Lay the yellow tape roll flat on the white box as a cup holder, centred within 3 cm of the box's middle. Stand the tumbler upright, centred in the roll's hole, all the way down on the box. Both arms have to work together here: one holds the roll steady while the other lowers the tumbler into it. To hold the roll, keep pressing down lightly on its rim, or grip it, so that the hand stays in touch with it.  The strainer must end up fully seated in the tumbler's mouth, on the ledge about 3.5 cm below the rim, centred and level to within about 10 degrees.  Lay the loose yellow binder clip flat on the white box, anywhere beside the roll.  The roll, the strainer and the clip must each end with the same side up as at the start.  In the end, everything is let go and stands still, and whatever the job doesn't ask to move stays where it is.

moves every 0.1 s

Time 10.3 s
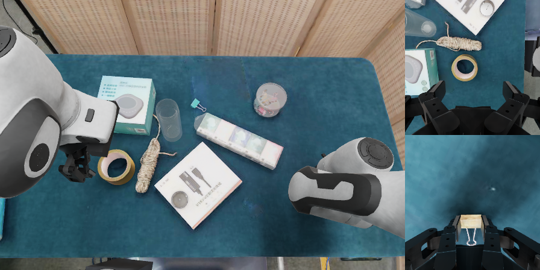C568 R588706290500600501413501451029e571549232 L446638294500600497489497401085e433550179

hold
hold
hold
hold
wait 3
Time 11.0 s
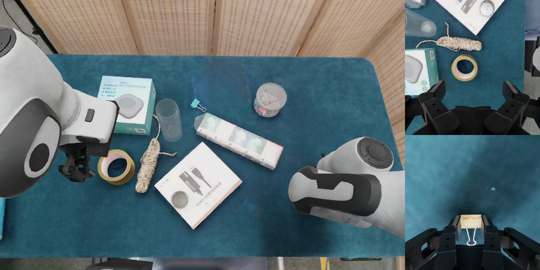C568 R588706290500600500413500451029e571549232 L446638294500600497489497401085e433550179

hold
R495484499
R491467499
R476449499500498500490
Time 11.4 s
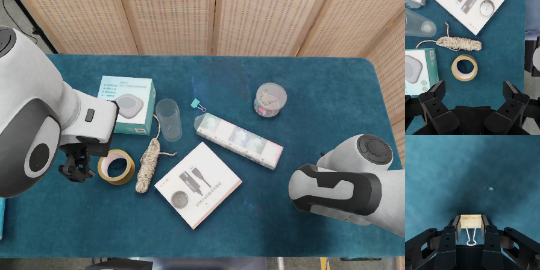C568 R587705290500600498413499451029e570548229 L446638294500600497489497401085e433550179

R462432501502497500490
R444427501503495500490
R430428499504495500490
R420443494504494500490
